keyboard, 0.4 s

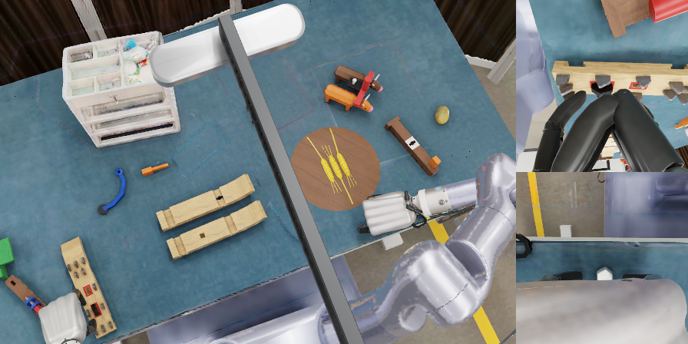R 271 1246 346, 0 100 0, -93 0 -36, 47, tips -16 93 121, -32 127 144, -31 74 86, -43 74 67, -58 71 57. L -364 1213 136, 40 86 31, -48 -9 87, 33, tips 21 94 119, 44 118 142, 34 77 77, 47 83 63, 62 81 51. Camera 1262, 0 94 35, 100 0 0

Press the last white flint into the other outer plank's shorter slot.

R> f7 x3 L> z5
